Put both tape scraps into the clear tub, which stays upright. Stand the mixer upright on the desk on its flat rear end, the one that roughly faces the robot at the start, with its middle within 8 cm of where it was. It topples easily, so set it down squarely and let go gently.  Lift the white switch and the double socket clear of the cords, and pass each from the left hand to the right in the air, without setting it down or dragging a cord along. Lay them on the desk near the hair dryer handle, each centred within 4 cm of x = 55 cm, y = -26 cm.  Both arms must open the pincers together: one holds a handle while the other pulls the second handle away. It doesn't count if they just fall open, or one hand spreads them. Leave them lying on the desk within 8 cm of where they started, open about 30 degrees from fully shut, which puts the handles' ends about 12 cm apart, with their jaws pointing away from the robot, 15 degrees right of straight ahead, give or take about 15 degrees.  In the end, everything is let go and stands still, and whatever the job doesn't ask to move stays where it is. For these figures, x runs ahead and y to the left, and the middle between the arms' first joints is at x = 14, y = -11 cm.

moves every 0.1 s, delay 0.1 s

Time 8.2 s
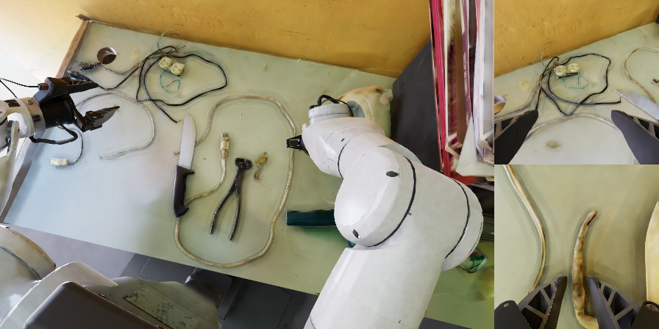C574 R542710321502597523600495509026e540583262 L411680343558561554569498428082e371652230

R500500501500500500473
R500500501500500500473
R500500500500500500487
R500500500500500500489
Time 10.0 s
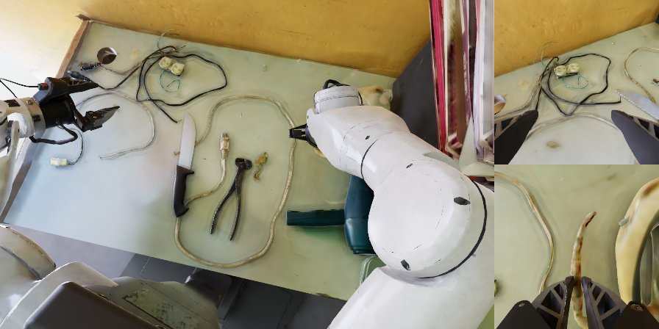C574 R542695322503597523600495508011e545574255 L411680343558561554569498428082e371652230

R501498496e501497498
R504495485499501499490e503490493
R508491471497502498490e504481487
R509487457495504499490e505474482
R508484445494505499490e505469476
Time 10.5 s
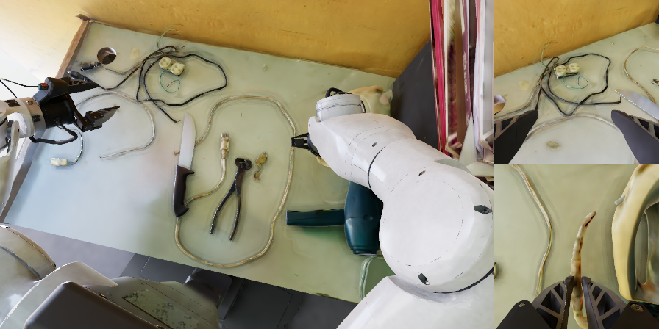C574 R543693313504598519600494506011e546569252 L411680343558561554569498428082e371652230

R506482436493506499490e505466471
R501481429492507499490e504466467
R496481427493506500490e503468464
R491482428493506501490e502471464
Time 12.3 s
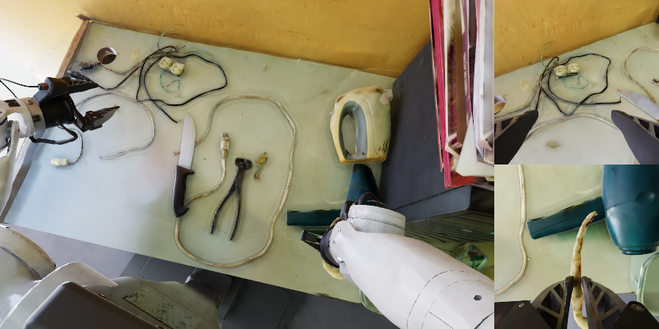C574 R543679252497600503595503468011e556547214 L411680343558561554569498428082e371652230

R492506485506523514490e524517455
R491504491504514509490e514513471
R496501496501506504490e505505488
hold
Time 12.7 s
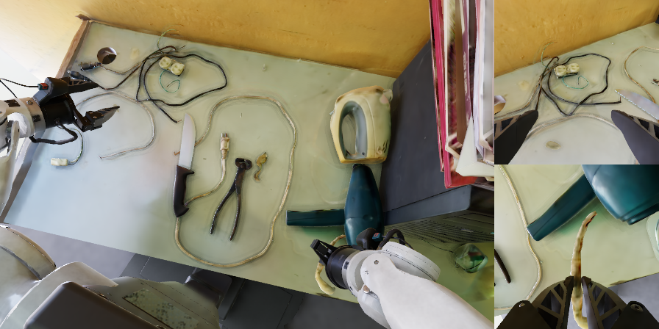C574 R540681246484598512580520444011e565553198 L411680343558561554569498428082e371652230

hold
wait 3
R503499501501501499490e500500498
R513497502501504497490e500501490
R527495502501508495490e501502481
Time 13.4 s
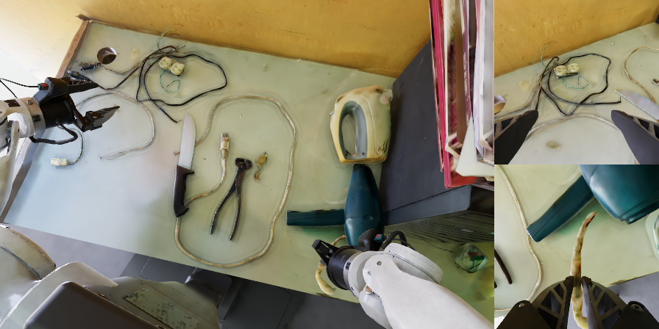C574 R542681246485598513579520442011e565553196 L411680343558561554569498428082e371652230

R538492501502512493490e500504472
R546490499503515492490e500507464
R548489496503517492490e500512459
R548490492502518493490e500517457
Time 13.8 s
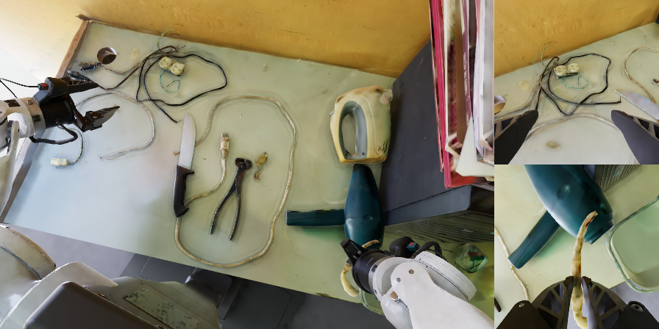C574 R558678246497599517569514429011e565556184 L411680343558561554569498428082e371652230

R543492489502518495490e501523457
R537496487501518497490e502529460
R529500487500517499490e503533465
R521503488499515501490e504536471
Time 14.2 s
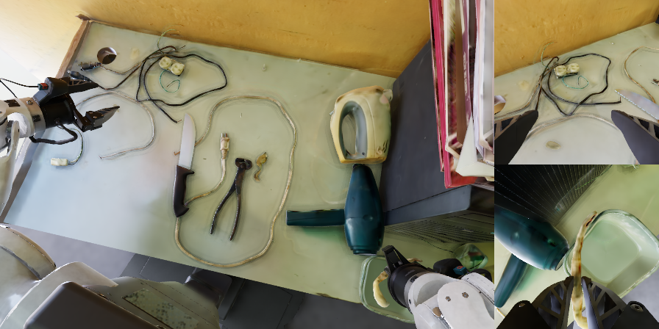C574 R574676240508598517549510414011e566566168 L411680343558561554569498428082e371652230

R513506491499512502490e505538477
R507508494498509503490e506537484
R503509497497507503490e507534491
R501508500497504503490e507531496
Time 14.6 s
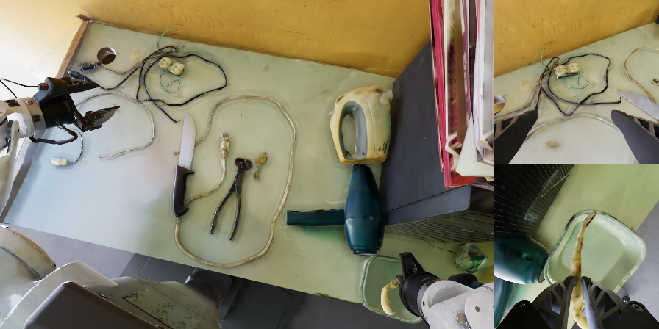C574 R579679236507599511534508406011e568580159 L411680343558561554569498428082e371652230

R499506501497502503490e507526499
R499504502497501502490e506520502
R499503502e505514503
R500502502499501501490e503508502
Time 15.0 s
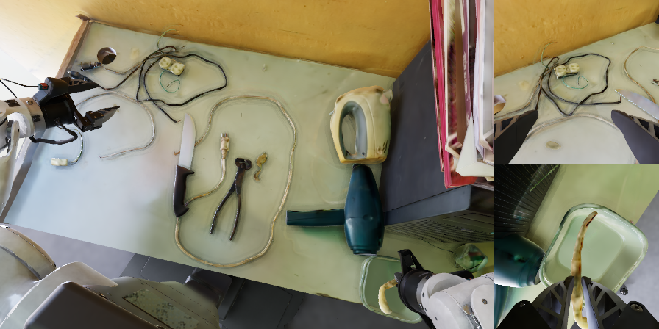C574 R579682236504600507532505405011e571590159 L411680343558561554569498428082e371652230

R501500500e502503502
hold
hold
hold
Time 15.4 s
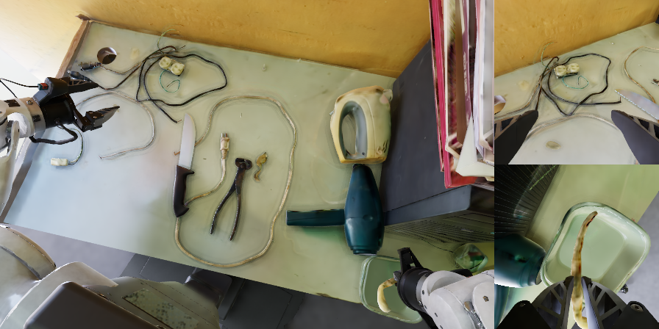C574 R578682236503600506531505405011e572592160 L411680343558561554569498428082e371652230

hold
R501513501e503505504
R501542504e510516513
R498564504e515524521
R496554500e511519518
R497525498e505509509
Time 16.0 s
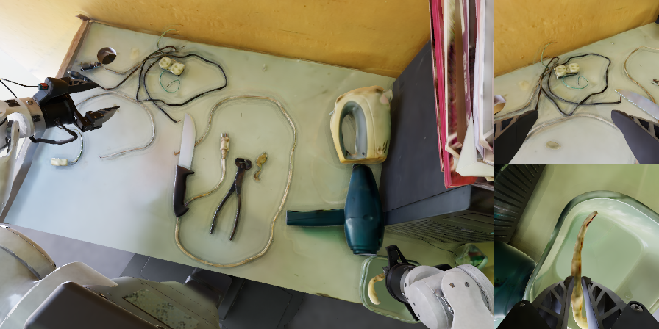C574 R579699238504600506531505405011e575597164 L411680343558561554569498428082e371652230

R500506500
hold
hold
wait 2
R500500501500499500528
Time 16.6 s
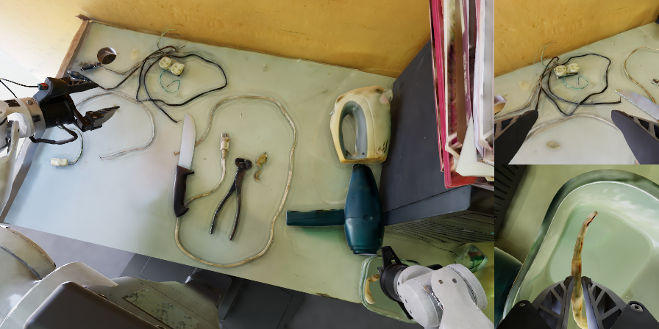C574 R579703237504600505531504405011e576599166 L411680343558561554569498428082e371652230

R500500500500499500528
R499500500500500500521
R499500500500500500505
hold
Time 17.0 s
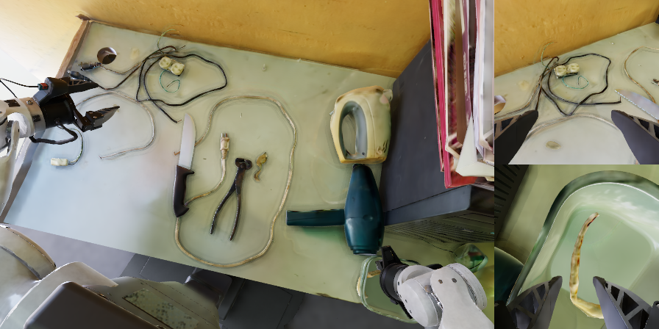C574 R579703237504600506531504405038e576599166 L411680343558561554569498428082e371652230

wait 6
R502487499e497496495
R503458498e490489483
R505435497e484484475
R504445499e485488479
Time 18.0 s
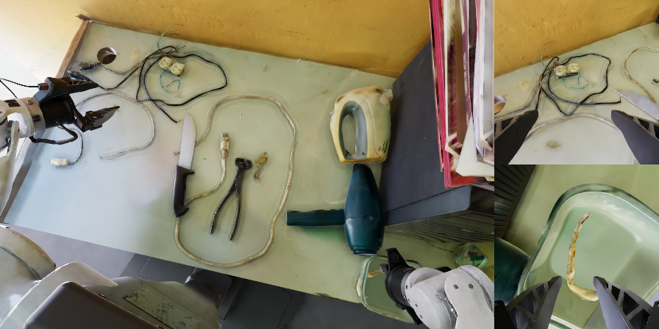C574 R578692236502600504531503405038e574597163 L411680343558561554569498428082e371652230

R503474501e493495490
R501494501
hold
hold
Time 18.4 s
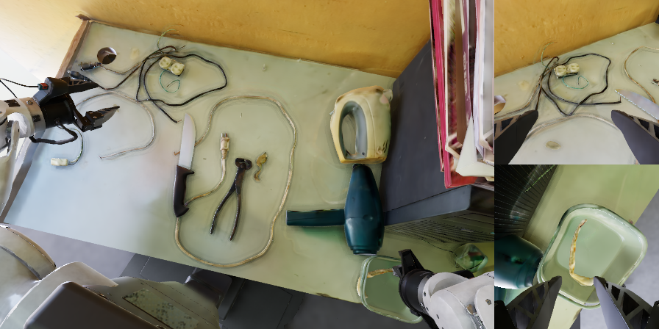C574 R579682235504600505531504405038e571595159 L411680343558561554569498428082e371652230

hold
R492501505e502503503
R472505518501497501500e509512512
R449507530501492502500e516520524
R436504532501490502500e519521534
R436499526501489500500e518515538
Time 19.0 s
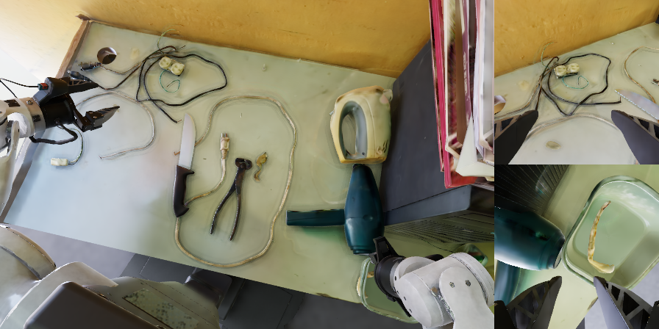C574 R565684243502600506537505407038e575599165 L411680343558561554569498428082e371652230

R449496516500490498500e515508536
R468496507499493498500e509503525
R487498502500497499500e504500511
R498499501
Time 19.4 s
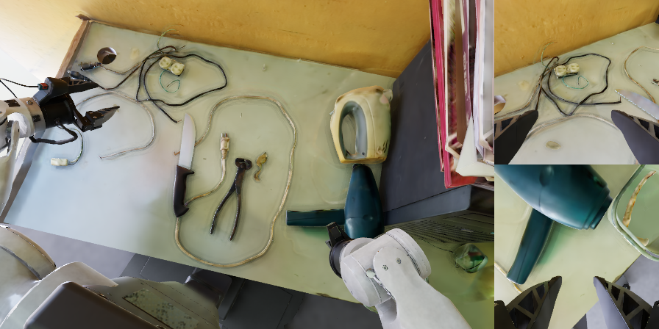C574 R547683249503600506547504412038e580603176 L411680343558561554569498428082e371652230

hold
hold
hold
R498500503500499500500e501500504
R493501511502496501500e503501512
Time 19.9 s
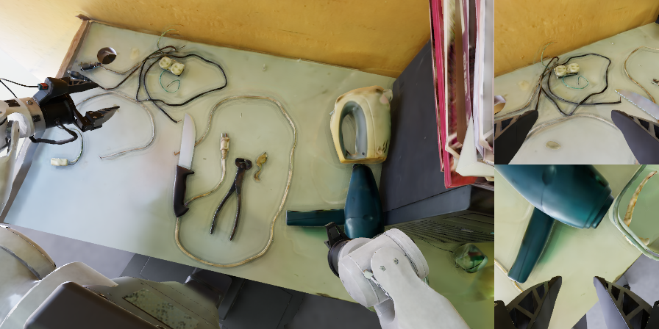C574 R547683249503600506548504412038e580603178 L411680343558561554569498428082e371652230

R485501523504492502500e506500522
R477501531506488502500e508499532
R471501537507484502500e507496541
R466501539507482502500e505492548
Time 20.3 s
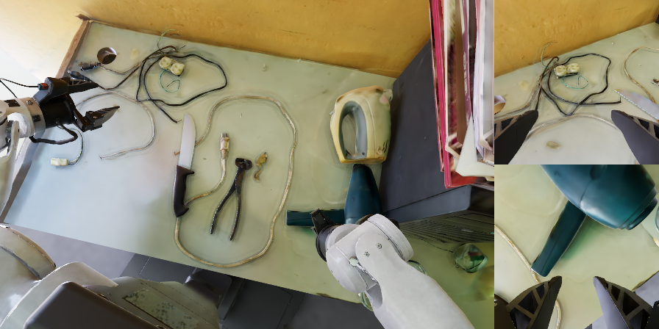C574 R539683259499599514559512420038e582602188 L411680343558561554569498428082e371652230

R464500540507480501500e502486554
R464500537506478499500e497479557
R466501534506478497500e491473558
R471502530505478496500e484467556
